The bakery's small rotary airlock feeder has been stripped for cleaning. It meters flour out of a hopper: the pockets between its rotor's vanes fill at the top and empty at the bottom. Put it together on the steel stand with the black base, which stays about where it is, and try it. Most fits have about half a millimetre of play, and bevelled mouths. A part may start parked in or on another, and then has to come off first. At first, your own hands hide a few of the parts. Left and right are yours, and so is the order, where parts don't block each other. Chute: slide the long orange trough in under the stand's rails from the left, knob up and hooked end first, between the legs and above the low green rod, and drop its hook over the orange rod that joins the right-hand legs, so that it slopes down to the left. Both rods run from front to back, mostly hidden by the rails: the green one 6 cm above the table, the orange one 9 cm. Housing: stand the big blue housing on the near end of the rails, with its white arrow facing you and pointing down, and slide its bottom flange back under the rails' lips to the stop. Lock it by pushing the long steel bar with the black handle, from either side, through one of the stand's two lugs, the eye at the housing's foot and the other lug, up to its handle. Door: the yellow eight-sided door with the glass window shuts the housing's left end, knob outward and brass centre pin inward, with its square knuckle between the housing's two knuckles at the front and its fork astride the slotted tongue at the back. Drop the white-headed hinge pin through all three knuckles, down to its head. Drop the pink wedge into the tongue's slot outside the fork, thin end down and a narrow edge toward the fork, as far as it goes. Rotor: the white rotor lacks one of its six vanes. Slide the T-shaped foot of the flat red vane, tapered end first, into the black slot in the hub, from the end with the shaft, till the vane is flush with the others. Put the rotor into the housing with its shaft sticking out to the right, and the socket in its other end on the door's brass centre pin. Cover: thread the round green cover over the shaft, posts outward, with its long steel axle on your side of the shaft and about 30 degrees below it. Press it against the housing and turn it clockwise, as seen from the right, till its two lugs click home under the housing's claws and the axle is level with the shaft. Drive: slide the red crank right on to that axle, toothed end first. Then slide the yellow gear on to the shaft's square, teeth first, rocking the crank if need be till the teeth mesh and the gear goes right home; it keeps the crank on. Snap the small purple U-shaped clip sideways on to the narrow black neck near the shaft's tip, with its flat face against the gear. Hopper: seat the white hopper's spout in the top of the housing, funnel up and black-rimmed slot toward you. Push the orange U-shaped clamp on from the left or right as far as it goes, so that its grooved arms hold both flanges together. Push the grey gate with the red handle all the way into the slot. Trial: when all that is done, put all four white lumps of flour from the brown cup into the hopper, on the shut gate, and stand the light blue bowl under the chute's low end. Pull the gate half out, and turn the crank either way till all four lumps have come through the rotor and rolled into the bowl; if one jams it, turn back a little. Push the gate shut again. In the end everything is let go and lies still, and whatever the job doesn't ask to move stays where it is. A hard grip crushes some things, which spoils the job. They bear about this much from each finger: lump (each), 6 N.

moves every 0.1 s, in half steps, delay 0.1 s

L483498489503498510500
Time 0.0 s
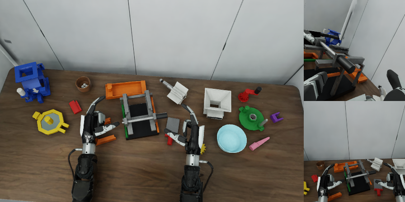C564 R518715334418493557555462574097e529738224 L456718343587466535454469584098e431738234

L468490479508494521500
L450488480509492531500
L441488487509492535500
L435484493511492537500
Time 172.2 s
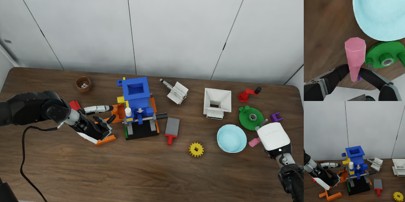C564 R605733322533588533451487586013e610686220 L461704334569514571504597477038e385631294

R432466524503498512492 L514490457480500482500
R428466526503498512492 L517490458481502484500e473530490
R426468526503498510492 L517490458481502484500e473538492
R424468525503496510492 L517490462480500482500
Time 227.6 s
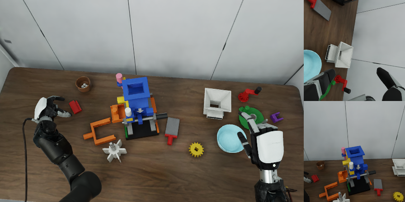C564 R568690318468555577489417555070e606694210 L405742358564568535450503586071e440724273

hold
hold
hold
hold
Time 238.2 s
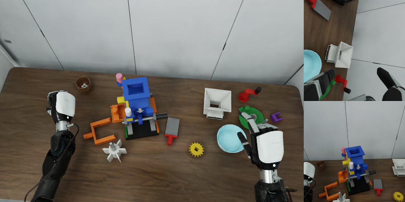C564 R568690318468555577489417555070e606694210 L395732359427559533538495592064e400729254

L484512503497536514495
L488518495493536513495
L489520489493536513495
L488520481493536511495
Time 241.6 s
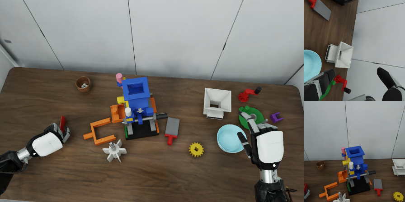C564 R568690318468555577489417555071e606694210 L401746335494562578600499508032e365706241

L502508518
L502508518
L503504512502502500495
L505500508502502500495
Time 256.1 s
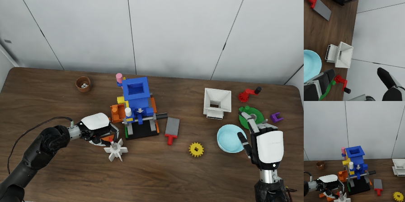C564 R568690318468555577489417555071e606694210 L457738318537579451586491550010e380712264

L493494491495498506500
L494496495496500504500
L496498496
L496500498
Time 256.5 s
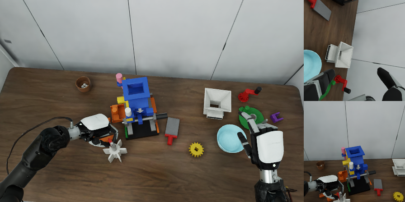C564 R568690318468555577489417555071e606694210 L457738317535579450586494551010e380712264

L496500498
L496500498
L496502498
hold
hold
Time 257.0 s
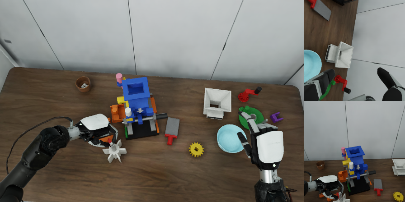C564 R568690318468555577489417555071e606694210 L456738317535579449586495551010e379711264

hold
L500500498498500500521
L500500500498500500521
L500500502500498500509
L502498504
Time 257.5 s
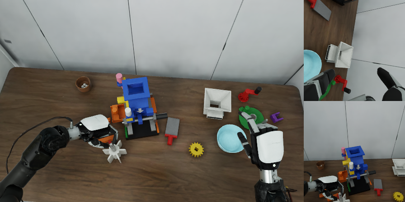C564 R568690318468555577489417555071e606694210 L456738316534579448586496551017e379711264

L502496502
hold
L491490515
L484486525
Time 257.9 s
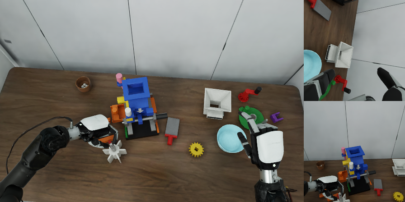C564 R568690318468555577489417555071e606694210 L456738316534578448586496551018e379711264

L481482532
L488486521
L491490517
L491490513
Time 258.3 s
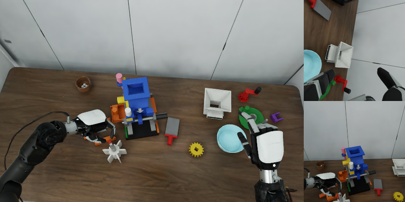C564 R568690318468555577489417555072e606694210 L453736321535578449585496552018e379709267

L489490515
L489490515
L491490513
L491490513
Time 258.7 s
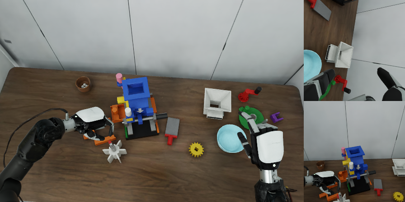C564 R568690318468555577489417555072e606694210 L452735323535578448585496552018e379708268

L491490513
L495492508
L498496504
hold
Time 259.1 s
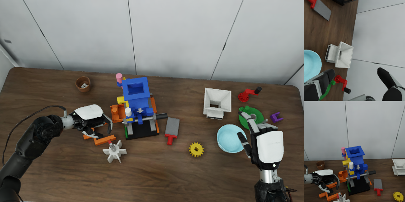C564 R568690318468555577489417555072e605694210 L451734325535579449585496552018e378707269

hold
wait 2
R472502498505494494460 L498490502508494495500
R441506495509484487460 L497482506515488489500
R435508495509482489481 L494484504515486489500
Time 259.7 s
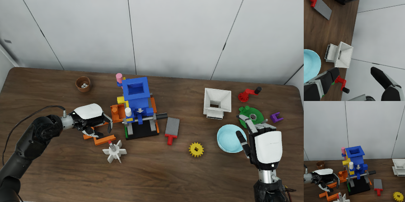C564 R565691318469555577484417553043e605695211 L451731326538579452585492553018e378707268

R432506500509482489500e478542520 L487494507511484493500
R426506506511480489500e472550526 L483490513513482493500
R424508508509480489500 L481486518515482491500
R426508508509480487500 L477486516515482491500
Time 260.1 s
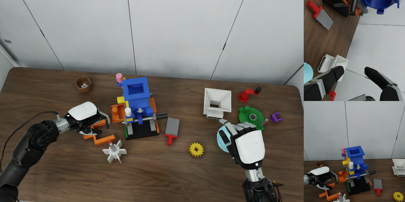C564 R551692317463553577470415544033e601702215 L449728328547581465578480559018e377710263

R424510506511480487500 L477486516515482493500
R424512504509480487500e477530540 L477484514515482493500
R424512502509480485500 L475482514515482493500
R424510500511480485500 L471480513515482493500
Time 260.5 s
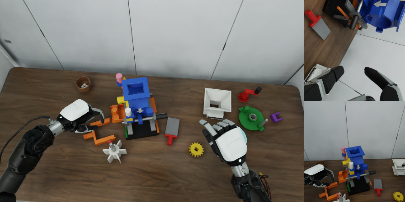C564 R537695318458552575457416534033e598707222 L445724332555581480570469565018e375712257

R428510500511480487500 L471482513516484495500
R428512498509480485500 L467480511516482495500
R425512496511480483500 L465476509518482494500
R431510496511482485500 L466478507516482495500
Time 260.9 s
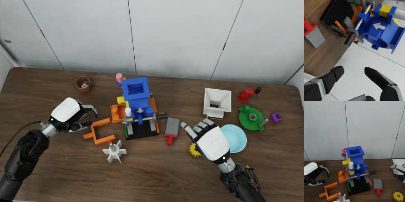C564 R523697318454551573444420521033e595710230 L440719335560580496561458568018e374713252

R431512494511480485500 L464476505518482494500
R429516492511480483500 L462472505520482494500
R437514493511482485500 L466476503516484495500
R437514491511482483500 L462474499516484497500
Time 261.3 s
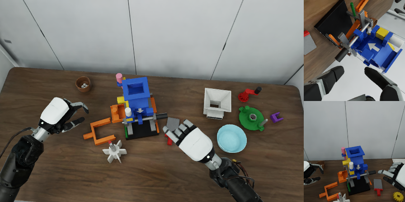C564 R510700316451551571433426507033e591712238 L433713336562577513552447568018e374715246

R433518488512480481500 L456468500520480496500
R443512489511484485500 L462474499518482496500
R443516489513482485500 L459472493518484496500
R437522485514480479500e486488553 L453464490522482498500
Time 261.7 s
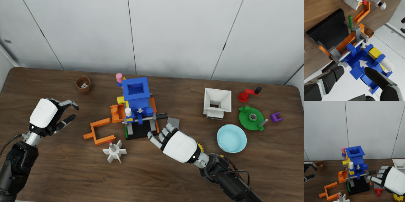C564 R499703314449551569425434493033e588712245 L426707337562573529543438565018e374716240

R449514488511484485500e494482547 L461472491516484499500
R451512486513484485500 L461470487516484499500
R445520485516482481500 L452460484522482500500
R455514486513484485500 L461468487518486500500e512512471
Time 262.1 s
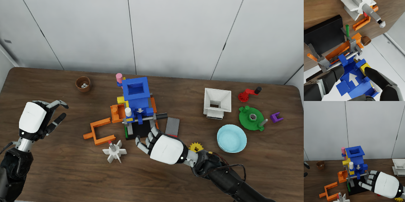C564 R489707311448551568419445479033e586710253 L419700335558568545536429560018e374717234

R457516486513484485500e490480545 L462470483518486500500e513512469
R455522488516484481500e488472553 L458460475522484502500
R463518489513486483500 L464466479518486500500
R461518487515486483500 L483486487508494501500
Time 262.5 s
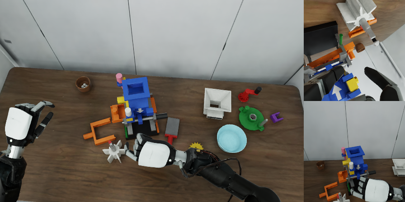C564 R480711308446551567416457466033e583707261 L410692332553560560530421553018e376719229

R457526488518484478500 L497502494
R467520489513488483500e485476541 L500502498
R471516492513488485500e488470543
R473518494515488485500
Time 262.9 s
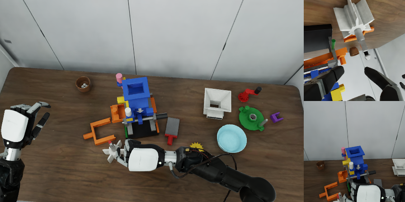C564 R473715306446551567416471455033e579705268 L409691331552559562530420552018e376719227

R475518494515490485500
R481512494509492489500
R486510495507492491500e492474529
R488512499509494491500e493470531
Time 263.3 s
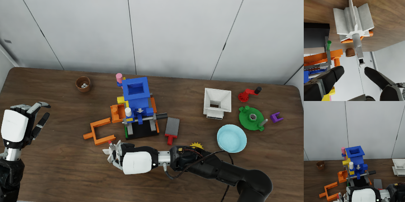C564 R469718304446550568417481448033e577702273 L409691331551559562530420552018e376719227

R488512499509494489500
R490510499509494489500
R488508499509494491500
R488512499509494491500
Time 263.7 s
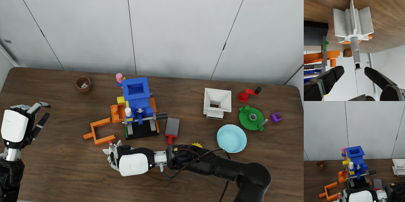C564 R467720304446550568418489443033e575698277 L409691331551559562530420552018e376719227

R492510499505496494500
R496506500e497484512
Re499486510
hold
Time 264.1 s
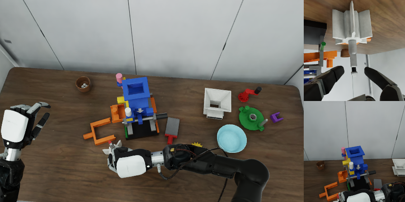C564 R465721303446549568420494441033e574696279 L409691331551559562530420552018e376719227

hold
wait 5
R493506509
R486514519
R480518524500502498500
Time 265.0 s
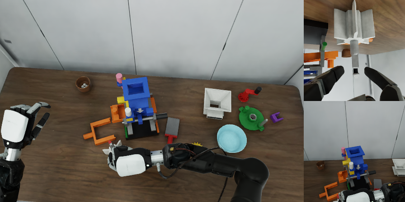C564 R465723305447549569419495442033e573696280 L409691331551559562530420552019e376719227

R478518520
R481512514
R487510509
R489506507e487494511
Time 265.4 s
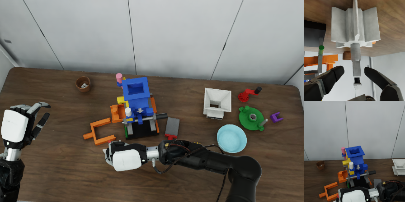C564 R462726310449550570418495443033e569697282 L409691331551559562530420552019e376719227

R487506507e487494511
R490504503500498500470
R494500497500498500470
R497500494500498502493
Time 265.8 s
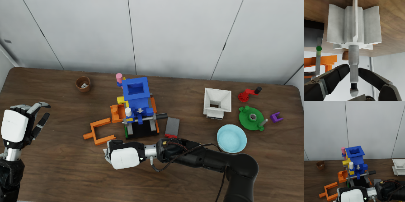C564 R461727311449550570418496443012e567696284 L409691331551559562530420552019e376719227

R497500494500498502493
R498498496500498502493
R498478496
R498458496
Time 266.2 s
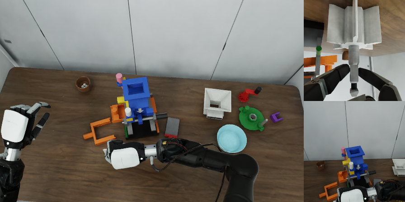C564 R461727311449550570418496443012e567696284 L409691331551559562530420552019e376719227

R498446496
R500436504
R500456504
R500478504e503478510
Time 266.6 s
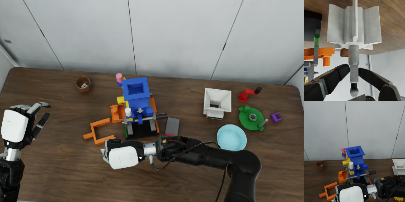C564 R460719310448551569419495442012e568692286 L409691331551559562530420552019e376719227

R502494502e503486506
R502494504
R502494504
R500492504
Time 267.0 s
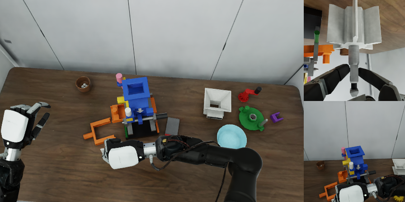C564 R460718310448550569419495442012e568690287 L409691331551559562530420552019e376719227

R500494502
R500494502
hold
hold
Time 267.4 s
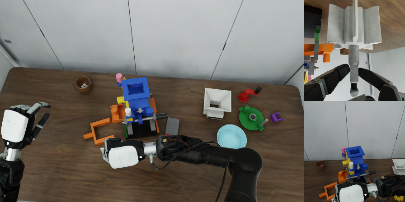C564 R460717310448550569419495442012e568690286 L409691331551559562530420552019e376719227

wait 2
R508474479493496509493
R517448458488492519493
R523428466484494529493
R527424482483500532493
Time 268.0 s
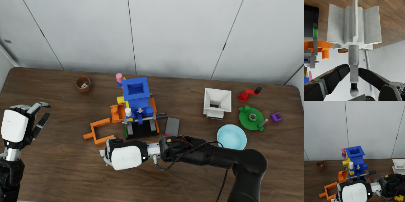C564 R462711306442549565421485441012e572689285 L409691331551559562530420552019e376719227

R535426505482506530493
R537430515482508530493
R544436522482510530493
R550440526480512530493
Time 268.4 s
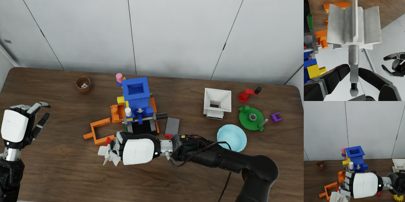C564 R468696307434544561425461447012e579689280 L409691331551559562530420552019e376719227

R557446531480514528493
R561452533482516528493
R563460533484516525493
R563468531484514523493
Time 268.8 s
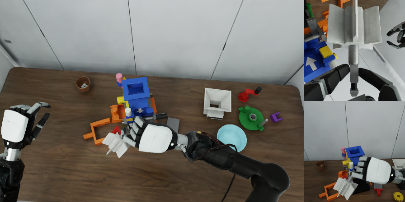C564 R479685314432540562430440462012e585690274 L409691331551559562530420552019e376719227

R548480520487510517493e519516468
R552486522489510517493e519518466
R560486523486512519493
R556490521487512515493
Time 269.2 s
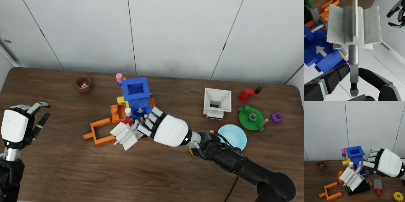C564 R489680319432536564436428473012e589692268 L409691331551559562530420552019e376719227

R560496523487512515493
R566496522488512519493
R560498521489512517493
R562506519487512515493
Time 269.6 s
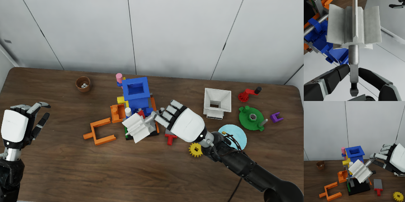C564 R501678323434534566444419486012e594693262 L409691331551559562530420552019e376719227

R568508518485512517493
R564510519487512515493
R564518519487514515493e507522463
R564522519487514517493e505526461
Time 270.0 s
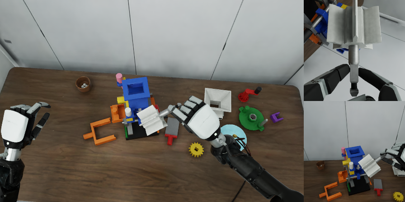C564 R513678328436534569452412498012e597694256 L409691331551559562530420552019e376719227

R560522519487512517493
R554534523485512517493
R553536528486512519493
R544536524487510517493
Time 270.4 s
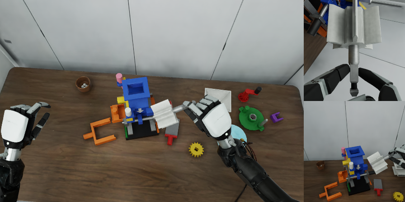C564 R525683333440533572463408511012e597698251 L409691331551559562530420552019e376719227

R529542532485510517493
R519546540486510519493
R514544541487508517493
R500544542485506517493
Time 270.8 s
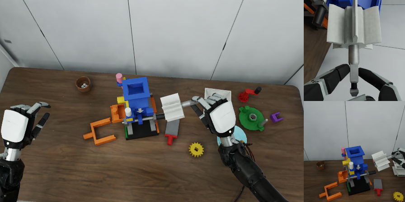C564 R532691341442534574474406524012e594703251 L409691331551559562530420552019e376719227

R488542547486504519493
R482540548485504517493
R482526530491500511493e463528517
R480518522493498509493e467524515
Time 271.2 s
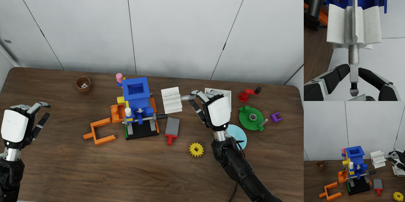C564 R532699350442536573486407534012e587708255 L409691331551559562530420552019e376719227

R480516522493498511493
R476518520493498509493
R475514516495498508493
R479508514497498506493
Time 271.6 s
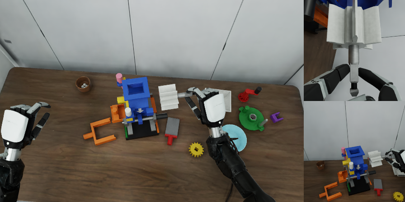C564 R529703354441537572491408539012e582711257 L409691331551559562530420552019e376719227

R483508511497498506493
R485508509496498504493
R485508507498496504493
R483506508498496504493
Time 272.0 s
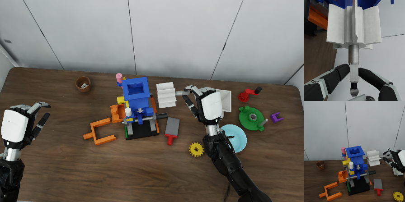C564 R527705357440537571493409542012e579712259 L409691331551559562530420552019e376719227

R485506507499498506493
R486500503
R490498499
R494496497
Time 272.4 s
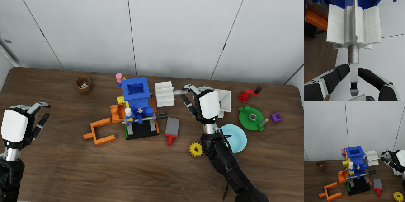C564 R526706358440537571495410543012e577713260 L409691331551559562530420552019e376719227

R494496497
R494496497
R494496497
R496498498
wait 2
